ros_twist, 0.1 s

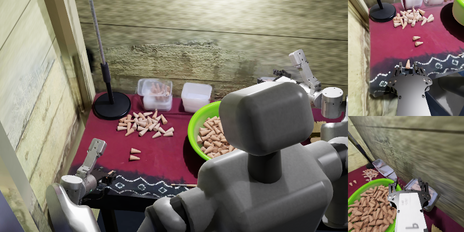R 466 -329 216, 93 26 -27, 26 -96 -2, 70. L 425 278 34, 57 -51 -64, -66 -75 0, 39. Camera -428 384 1227, 62 -25 -74, -38 -93 0

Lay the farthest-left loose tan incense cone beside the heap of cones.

right_twist: {linear: {x: 0.000, y: 0.000, z: 0.000}, angular: {x: 0.00, y: 0.00, z: 0.00}}
right_gripper: {position: 0.070}
left_twist: {linear: {x: 0.003, y: -0.006, z: -0.030}, angular: {x: 0.02, y: 0.00, z: -0.08}}
left_gripper: {position: 0.038}
